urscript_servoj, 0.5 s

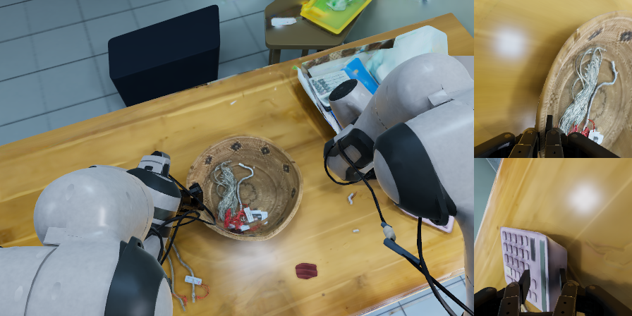R joints 24 30 -32 -132 -20 131 -127, 381 -482 38, -46 -43 -78, 55 55 -63, 40. L joints -24 29 -1 -125 -74 151 36, 511 18 41, 7 -54 -84, 11 -84 54, 8. Camera 62 85 1039, 47 -18 -86, -35 -94 0
servoj([0.4103, 0.5265, -0.5571, -2.2983, -0.3412, 2.2832, -2.2222]) # right
rq_move(140) # right
servoj([-0.4148, 0.5041, -0.0095, -2.1750, -1.2948, 2.6429, 0.6266]) # left
rq_move(232) # left

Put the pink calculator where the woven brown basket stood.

servoj([0.4080, 0.5498, -0.5623, -2.2972, -0.3503, 2.3012, -2.2119]) # right
rq_move(255) # right
servoj([-0.4230, 0.3968, 0.0108, -2.2200, -1.2052, 2.6050, 0.5250]) # left
rq_move(255) # left
